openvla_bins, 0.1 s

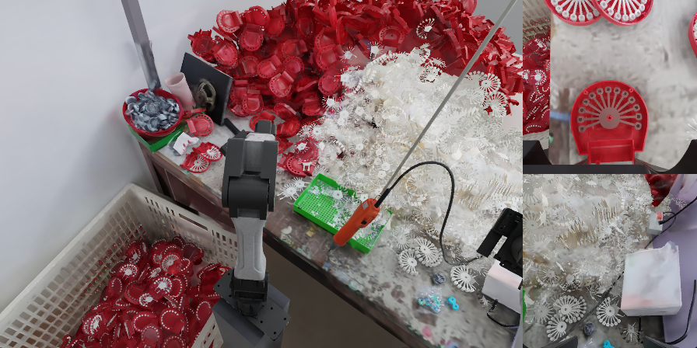R 496 173 688, 44 -2 90, 80 47 -38, 74. L -24 43 1046, -33 33 88, 65 -59 47, 48. Camera 1302, 0 -63 -78

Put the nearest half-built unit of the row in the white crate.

128 128 128 128 128 128 255 128 124 125 132 128 128 129
